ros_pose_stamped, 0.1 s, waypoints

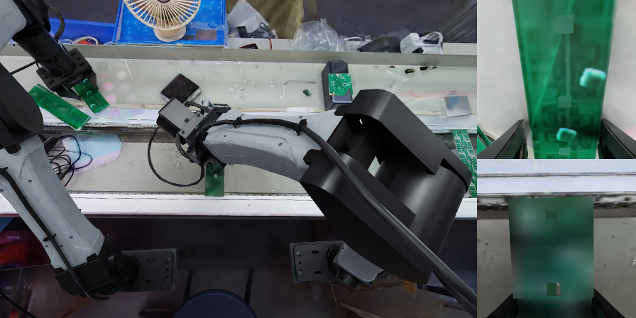R 271 37 115, 33 -1 -94, -5 -100 -1, 45. L 443 377 128, 0 0 -100, 63 -78 0, 49. Camera 57 5 682, 31 -4 -95, -4 -100 3
right_pose: {position: {x: 0.2710, y: 0.0366, z: 0.1146}, orientation: {x: -0.986, y: 0.026, z: -0.167, w: 0.000}}
right_gripper: {position: 0.0449}
left_pose: {position: {x: 0.4426, y: 0.3767, z: 0.1275}, orientation: {x: -0.943, y: -0.332, z: -0.001, w: 0.000}}
left_gripper: {position: 0.0488}

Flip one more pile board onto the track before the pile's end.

right_pose: {position: {x: 0.2711, y: 0.0364, z: 0.1137}, orientation: {x: -0.986, y: 0.029, z: -0.164, w: 0.000}}
right_gripper: {position: 0.0340}
left_pose: {position: {x: 0.4418, y: 0.3753, z: 0.1247}, orientation: {x: -0.942, y: -0.336, z: -0.006, w: -0.002}}
left_gripper: {position: 0.0361}
